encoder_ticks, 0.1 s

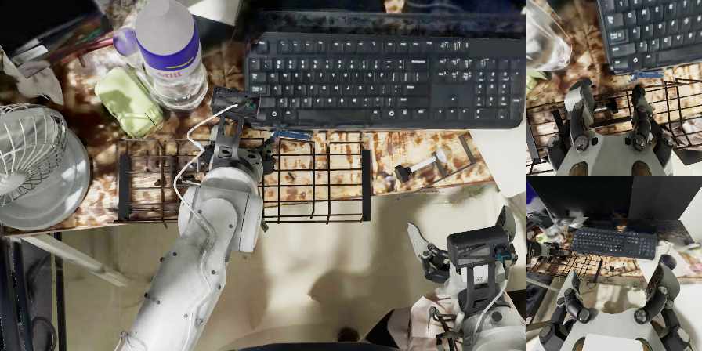R joints -129 -67 94 -136 -72 6 15, 354 -249 203, 95 13 -28, 14 -99 1, 120. L joints 69 -97 -64 -78 89 15 -52, 507 32 38, 63 -13 -77, -20 -98 0, 64. Camera 188 15 1287, 20 -1 -98, -4 -100 0
584,1285,3119,498,1225,2117,2213,120,2830,941,1325,1165,3066,2218,1460,64

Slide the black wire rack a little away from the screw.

584,1285,3119,498,1225,2117,2213,120,2847,946,1331,1143,3071,2222,1456,48
